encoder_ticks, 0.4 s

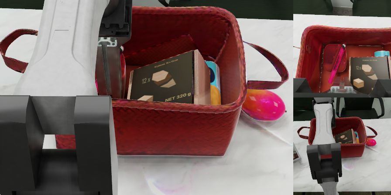R joints -15 100 105 -60 1 2, 395 -110 224, 54 -17 -82, -30 -96 0, 37. Camera -135 -39 711, 62 -17 -76, -26 -97 0
1875,3187,3237,1371,2062,2065,37

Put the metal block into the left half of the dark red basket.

1880,3166,3188,1409,2068,2080,0
